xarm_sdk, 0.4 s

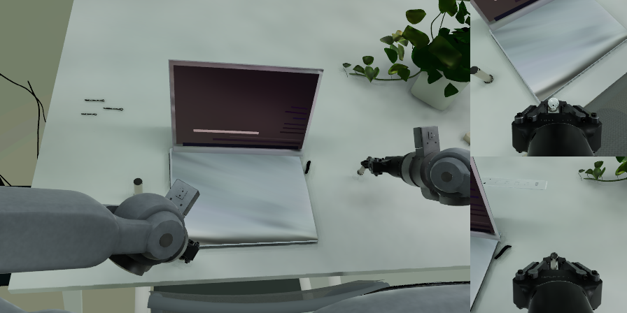R 558 -322 66, 63 7 -77, 11 -99 0, 13. L 349 143 64, 33 -24 -91, -58 -81 0, 20. Camera -3 197 847, 58 -18 -79, -10 -98 15
right.set_servo_cartesian([558.1, -322.0, 65.8, -179.9, -39.6, 6.0])
right.set_gripper_position(111)
left.set_servo_cartesian([348.9, 143.1, 63.6, 180.0, -23.8, -35.7])
left.set_gripper_position(163)

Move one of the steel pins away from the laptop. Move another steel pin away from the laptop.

right.set_servo_cartesian([560.1, -365.5, 57.8, -179.9, -39.7, 2.7])
right.set_gripper_position(0)
left.set_servo_cartesian([355.9, 198.4, 57.1, 179.9, -24.3, -32.5])
left.set_gripper_position(0)
